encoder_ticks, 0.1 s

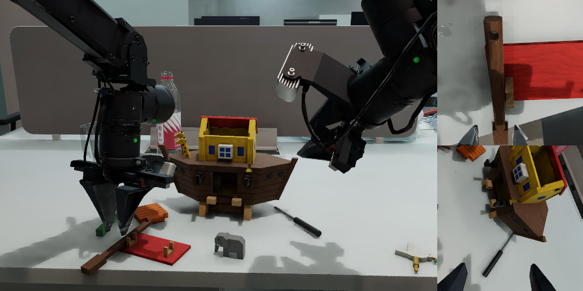R joints 32 59 41 -17 -2 -47, 286 -123 180, 66 47 -59, 75 -35 56, 49. L joints -28 112 82 -67 -1 -1, 294 151 46, -14 6 -99, -44 -90 1, 26. Camera -223 -18 306, 96 4 -26, 4 -100 0
2417,2717,2516,1857,2027,1515,49,1734,3325,2983,1291,2042,2034,26

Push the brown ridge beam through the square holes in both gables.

2322,2593,2425,1914,1873,1725,50,1732,3324,2983,1280,2036,2030,26
